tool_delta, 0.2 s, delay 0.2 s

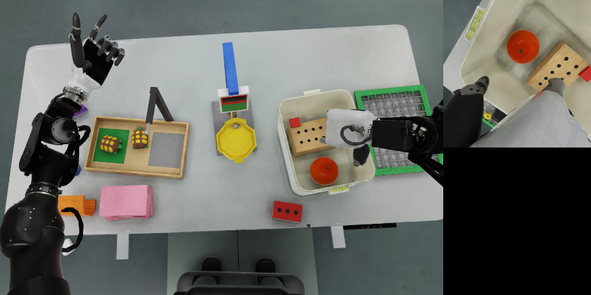R 249 783 241, 22 98 1, -72 16 67, 77, tips 50 75 228, 58 172 219, 11 109 168, -6 123 161, -22 138 155. L -290 634 482, 52 -60 61, 15 77 63, 94, tips -70 60 227, -75 178 213, -16 105 170, 1 120 164, 17 134 159. Camera 869, -5 96 29, 100 5 0

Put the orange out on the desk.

R518506519501501489503t500500500i499499501
